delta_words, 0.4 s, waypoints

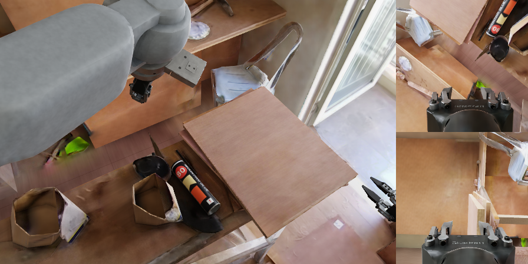R 510 788 399, -55 -1 84, 1 100 2, 52. L -110 465 480, -16 84 51, -43 41 -81, 60. Camera 869, 0 80 60, 100 0 0

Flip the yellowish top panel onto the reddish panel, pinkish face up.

R left 5 down 4 near 8 tipnear 1 ccw 1 tipleft 1 open 1 L right 0 tipaway 0 open 1
